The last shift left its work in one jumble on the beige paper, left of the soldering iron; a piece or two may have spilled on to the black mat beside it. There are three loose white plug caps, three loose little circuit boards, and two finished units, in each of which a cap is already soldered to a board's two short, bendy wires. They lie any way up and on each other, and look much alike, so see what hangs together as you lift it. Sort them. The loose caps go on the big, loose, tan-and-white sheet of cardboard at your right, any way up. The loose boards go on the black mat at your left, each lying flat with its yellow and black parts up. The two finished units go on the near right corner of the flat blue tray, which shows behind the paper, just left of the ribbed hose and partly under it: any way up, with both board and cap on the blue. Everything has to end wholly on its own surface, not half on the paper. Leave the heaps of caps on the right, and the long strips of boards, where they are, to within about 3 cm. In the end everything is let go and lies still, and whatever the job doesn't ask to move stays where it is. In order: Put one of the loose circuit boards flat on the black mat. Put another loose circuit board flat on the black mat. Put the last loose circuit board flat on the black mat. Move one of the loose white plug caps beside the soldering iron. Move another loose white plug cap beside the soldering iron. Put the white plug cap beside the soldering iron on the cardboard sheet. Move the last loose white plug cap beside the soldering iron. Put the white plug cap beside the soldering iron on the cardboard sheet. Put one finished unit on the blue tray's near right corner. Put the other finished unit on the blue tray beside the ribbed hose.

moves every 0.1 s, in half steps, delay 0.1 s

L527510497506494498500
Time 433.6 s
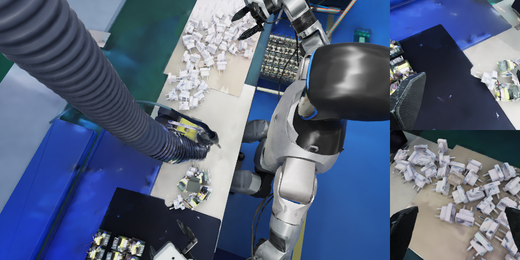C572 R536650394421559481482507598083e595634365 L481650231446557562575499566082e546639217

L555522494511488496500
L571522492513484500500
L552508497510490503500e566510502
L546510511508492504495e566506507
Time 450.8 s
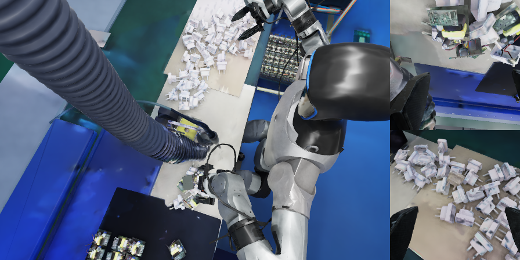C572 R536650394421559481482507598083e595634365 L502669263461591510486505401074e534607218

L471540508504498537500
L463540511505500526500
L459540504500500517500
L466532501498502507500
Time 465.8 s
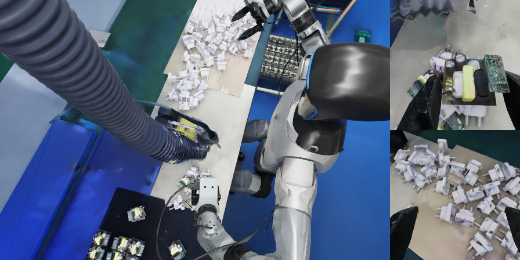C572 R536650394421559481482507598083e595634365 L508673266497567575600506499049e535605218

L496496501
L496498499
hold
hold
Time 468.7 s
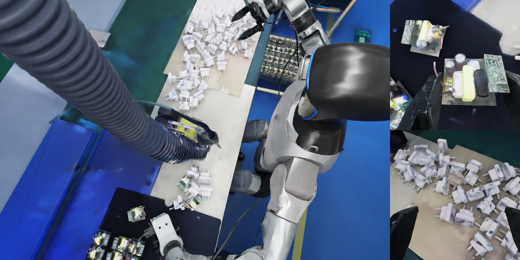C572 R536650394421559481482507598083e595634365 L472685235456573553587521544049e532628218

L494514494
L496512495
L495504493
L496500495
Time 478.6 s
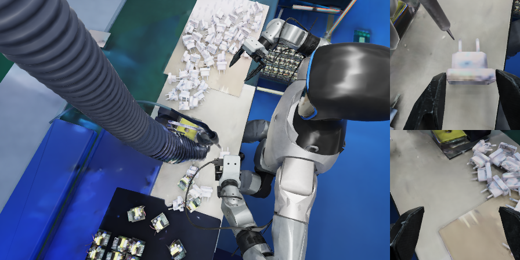C572 R538663355438557446437504577071e606637356 L527680285502560580600501496042e539621214

R505522441501478502492e507498495 L518528504
R506526432501476502492e505498496 L515526499
R509530421500472500495 L513526502
R506522439501478502500 L515520499
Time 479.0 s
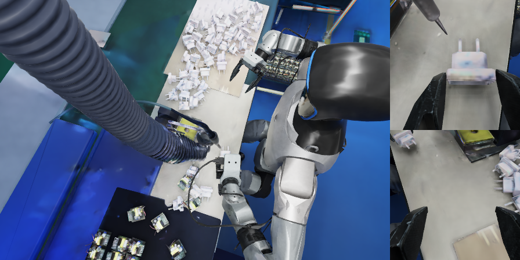C572 R539667344446557439426503568064e607637355 L528685287502560580600501496043e541627215

R505518447500482500500 L515512499
R503516453498484501500 L515506499
R503516454498484501500 L513504502
R503514461498488501500 L513502502
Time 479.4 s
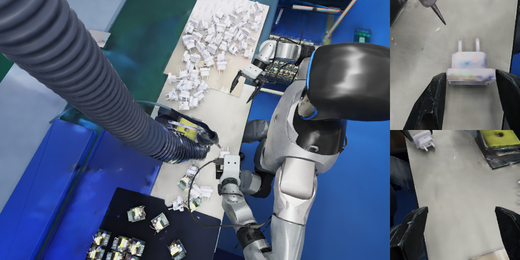C572 R540670335454558433419503558063e606639355 L528687286502561579600501496043e541629215

R503510467499490503500 L514502504
R502508470499492503500 L511500502
R502506474499492503500 L509500501
R500504475498492501500 L506498500
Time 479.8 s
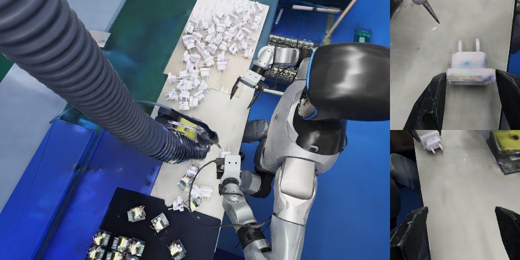C572 R540672332456558431416502555063e606639354 L529687287503561579600501495043e541629215

R500504477498492501500
R502506476498492501500
R502506482
R502502487
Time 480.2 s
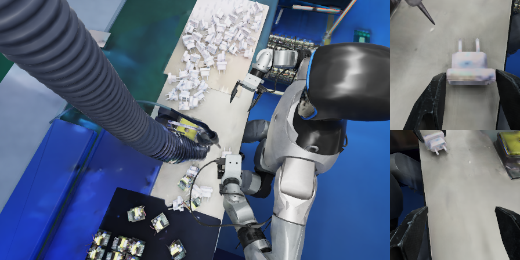C572 R540673329459558430414502551063e605640354 L530687287504560580600500495043e542629215

R501500489
R499498490
R499498492
R499498492
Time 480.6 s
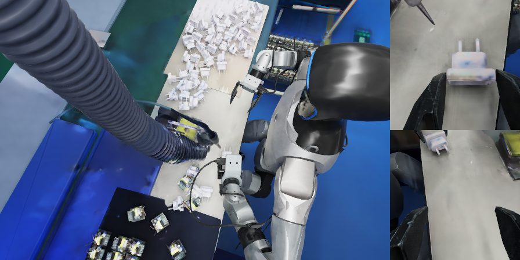C572 R540673328460558429414502551063e605640354 L530687287504560580600500495043e541629215

R500500494
R501500496
hold
hold
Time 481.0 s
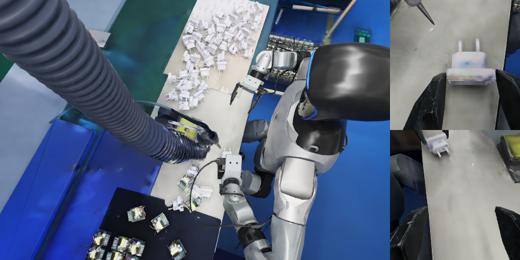C572 R540673327460557429414502550063e605641354 L530687287504560580600500495043e541629215

hold
L500500500500500500515
L500500500500500500515
L500500500500500500513
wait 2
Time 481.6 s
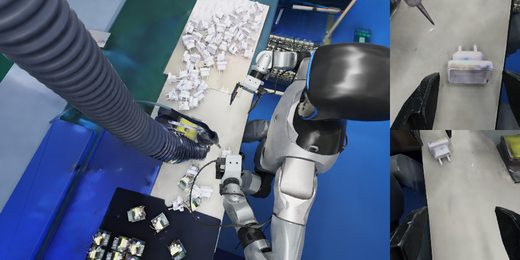C572 R540673327460557429414502550063e604641354 L530687287504560580600500495056e541627215

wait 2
R492510477492490503500 L498478482
R484520453485478505500 L496454463
R484522453486476503500 L493450467
R489528444484472501500 L473450476499510504500
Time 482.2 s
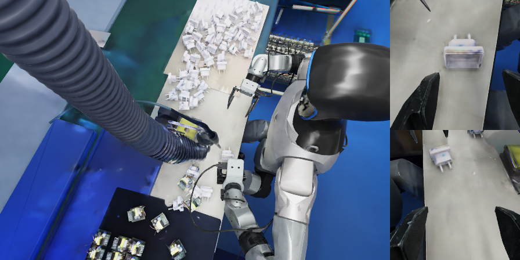C572 R537675322464551422410501543063e600645354 L531682280506563577600499493056e540619215

R487532437482468502500 L458458470492520507500
R491524450484476503500 L462474471489516506500
R493526449485474501500 L461484473489516506500
R488528441482468502500 L457490473485520505500
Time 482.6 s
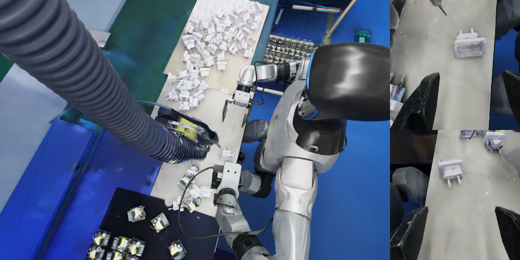C572 R535679313475543413404503529063e591651353 L526677276513567573598501481056e536609217

R487524451486474503500 L457494475486516507500
R493528449486474503500 L456496471481516507500
R491530444484470503500 L452496466479522507500
R488522453486474503500e440512491 L457496473484516508500
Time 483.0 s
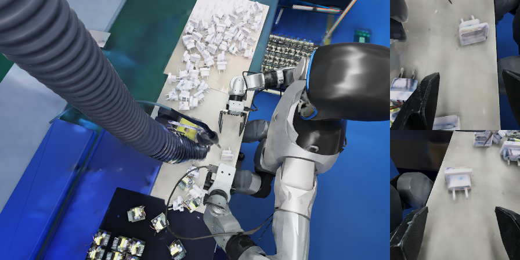C572 R531683304487535407401502514063e584655350 L521676272520573565595502469056e536609217

R501516478494486500500e468498507 L455498467482518508500
R507504495 L451496462478524510500
R500494494 L436492456473530514500
R497494497 L438494450470530512500
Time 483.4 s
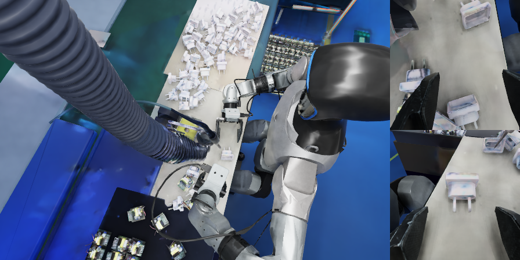C572 R531686300495531405400502506063e578656349 L514675267527581552587502451056e534615216

R497494499 L457496462479516507500
R497496499 L464498464481514507500
L464496468483514506500
Re494494513 L457492473484518510500
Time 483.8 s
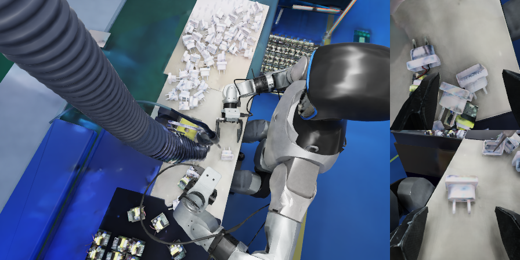C572 R531685300495530405400502506063e577656350 L508674262530587538579499439056e532620218

Re494492513 L469496479489508506500
L474496481491506505500
L476494485493506505500
L472492486494508506500e482490510
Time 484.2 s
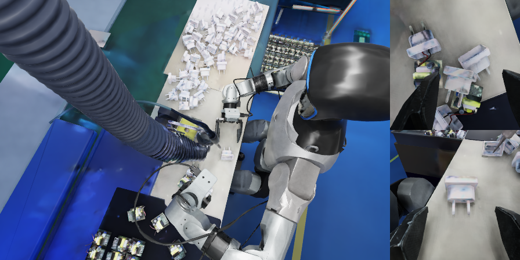C572 R531685300495530405400502505063e577655351 L505674258531590530574496433056e529622219

L474492486493506505500e484484508
L478494484493506505500
L483498489496504501500
L480494490495504504500
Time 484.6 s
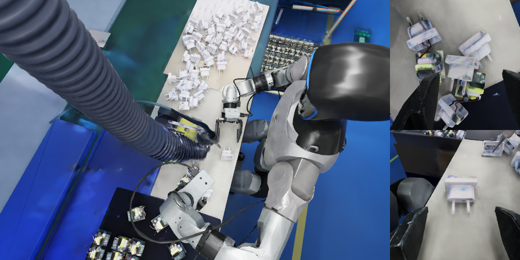C572 R531685300495530405400502506063e577655351 L503674256532592523570494429056e527621220

L481492494
L484492497
L487492500
L485492501
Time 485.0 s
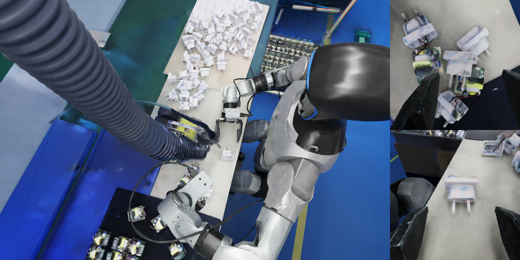C572 R531685300495530405400502506063e577655351 L502674255532593520568492427056e526622221

L486492503
L486492503
L490494501
L492496501
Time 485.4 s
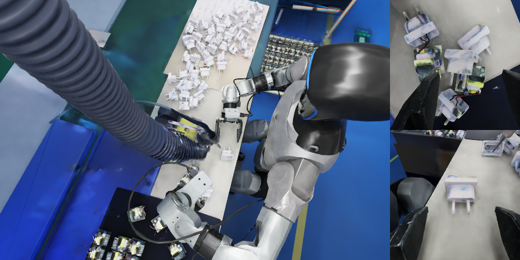C572 R531685300495530405400502506063e577655351 L501674255531593521569493428056e526622221

L494496502
L496498501
hold
hold
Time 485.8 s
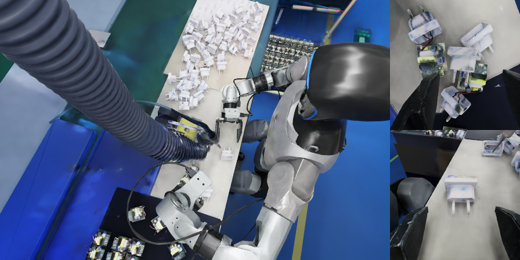C572 R531685300495530405400502506063e576655351 L500673255530593521570494428056e526622221

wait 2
R497508473501498497500 L509528507499500498500
R494516445501496496500 L518556515499502496500
R497518454502496495500 L518550509
R502522457504496494500 L517548505
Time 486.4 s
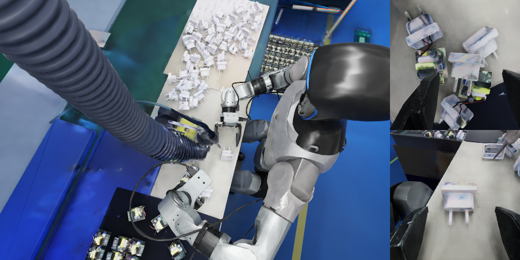C572 R530686293497529404400503504063e574657348 L502679257531593522570493429056e525625222

R502522457505498496500 L519550506
R501520455 L520552508e497508503
R501516461 L517540505e497502503
R501512478 L513524500
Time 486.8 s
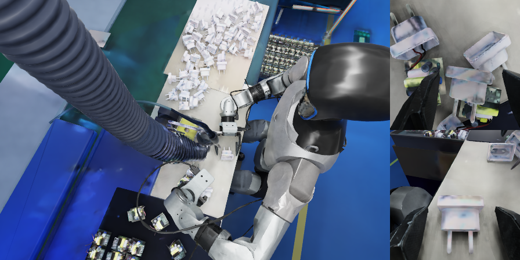C572 R530689287498531405400504504063e573658345 L503686258530593521570494428056e525627222

R503508490 L514516497
R502504495503498501460 L514514497499500496460
R502502495501498502460 L514514497499500496460
R502502495500498500460 L517512494495502493460
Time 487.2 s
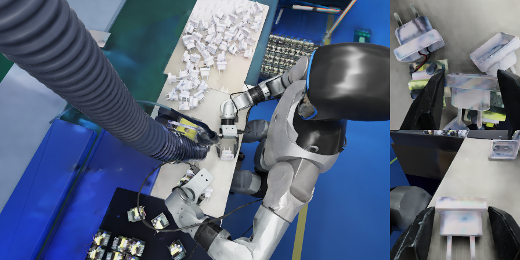C572 R530690286498532405400505504043e572658344 L503687259528593523570497429046e525627222

R503502497500498500460 L517512494495500493460
R503502497500498500460 L517512494495500493460
R501500497501500502460 L517512494495502493490
R500484513 L514490493495502493490
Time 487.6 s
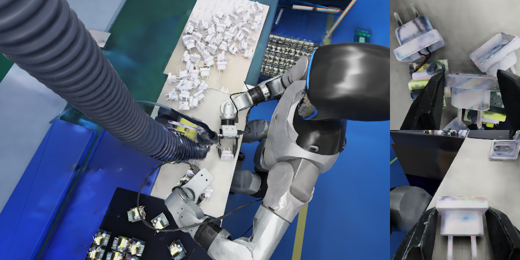C572 R530690286498532405400504504043e572658344 L503687259528593523570496429046e525626222

R501466527 L514470491495502493490
R499462534 L507460491
R500468532 L500458500
R501476527 L498466501
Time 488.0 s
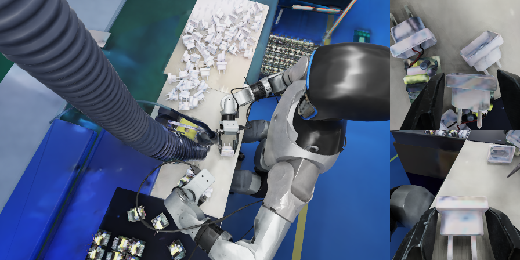C572 R530686290498533406400503503043e574657347 L503682257531593520569492428046e525624222

R500482523 L500474500
R498486520 L502478499
R500488517 L502480499e499476498
R500488519 L500480500e499474498
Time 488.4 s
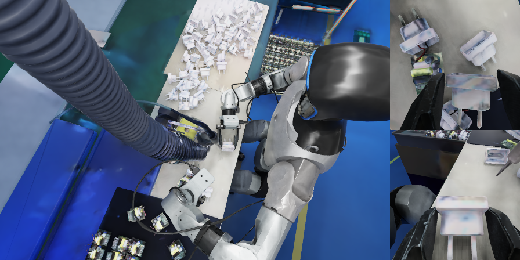C572 R530683293498532405400503503043e575656349 L503678257530593520569493428046e525622221

R500486519 L504484499
R500488517 L510492499
R498490511 L508494497
R498494507 L506498498
